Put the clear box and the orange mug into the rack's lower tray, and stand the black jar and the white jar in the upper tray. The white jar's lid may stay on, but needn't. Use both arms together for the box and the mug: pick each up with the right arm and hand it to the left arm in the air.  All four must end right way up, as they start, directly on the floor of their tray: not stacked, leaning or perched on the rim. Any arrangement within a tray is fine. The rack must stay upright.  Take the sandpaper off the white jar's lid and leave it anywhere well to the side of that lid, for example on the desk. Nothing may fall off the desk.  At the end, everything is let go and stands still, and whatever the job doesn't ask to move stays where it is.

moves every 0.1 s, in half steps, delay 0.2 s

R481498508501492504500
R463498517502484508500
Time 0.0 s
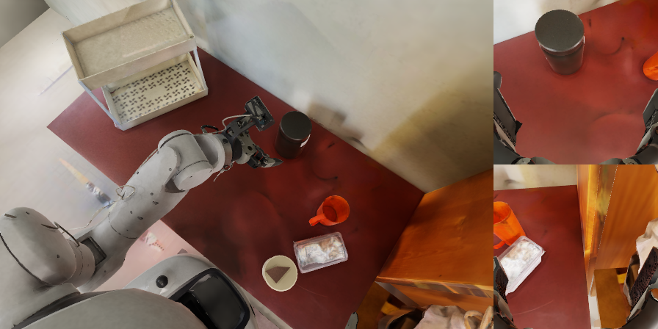C571 R571676219563527573576502435121e473654118 L512673325570558542553498415121e412667253

R437496529503474514500
R417496540504464519500
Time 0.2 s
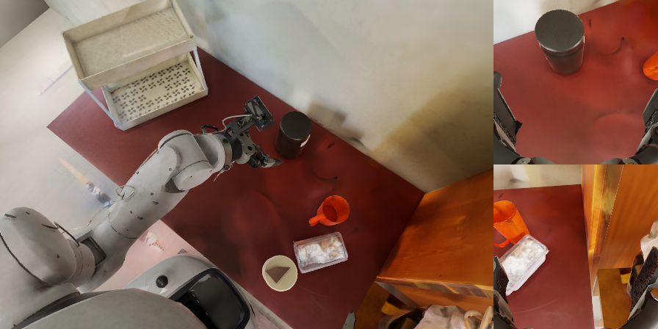C571 R568676220559527576578504438121e473653117 L512673325570558542553498415121e412667253

R404492545507458521500
R402492545507458521500
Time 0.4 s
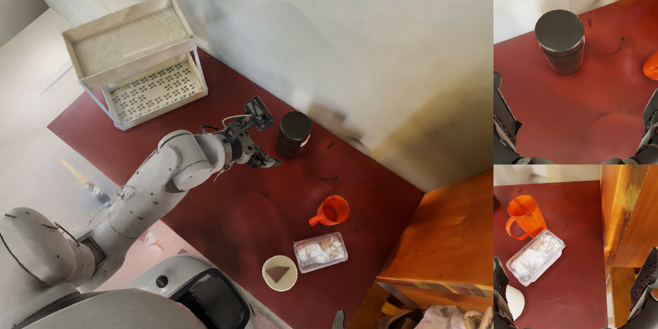C571 R561676223549529582584510446121e474652115 L512673325570558542553498415121e412667253

R404494545505460521500
R409492543504460519500
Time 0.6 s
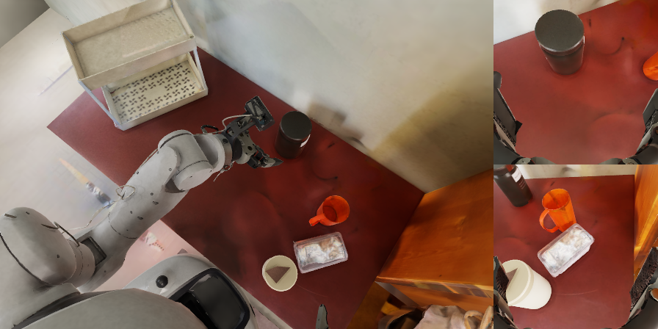C571 R551675228533530589590519460121e477651113 L512673325570558542553498415121e412667253

R430492535505468513500
R450496524504478509500
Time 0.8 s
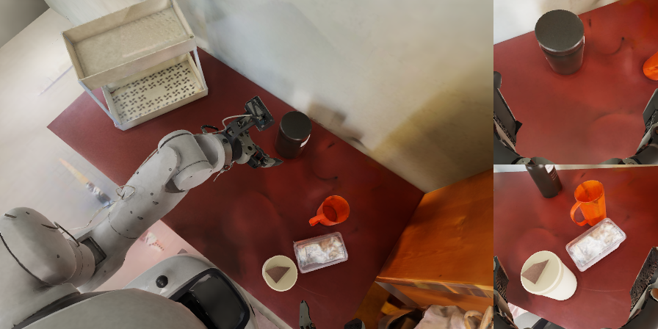C571 R543675232522531593592525470121e479651112 L512673325570558542553498415121e412667253

R474500512501490506500
R493500506
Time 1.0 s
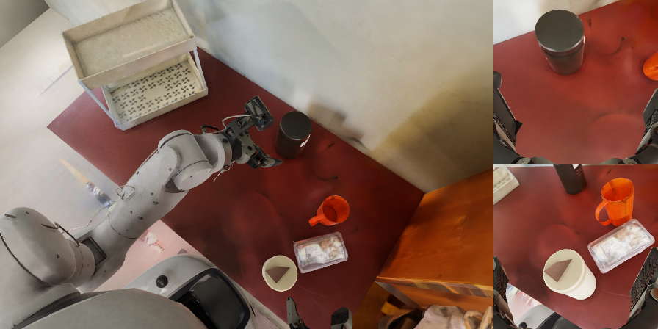C571 R534673236507529595594531484121e483653111 L512673325570558542553498415121e412667253

hold
hold
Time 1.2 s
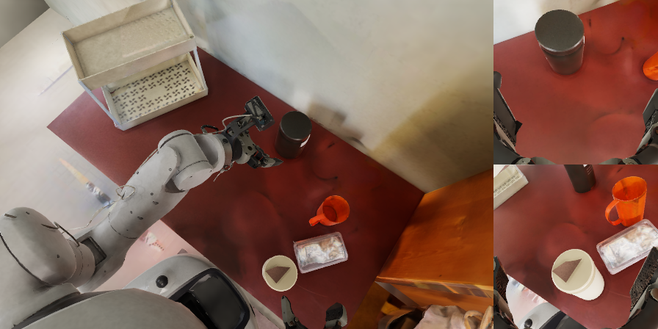C571 R532673237504529596594533487121e484653112 L512673325570558542553498415121e412667253

hold
hold
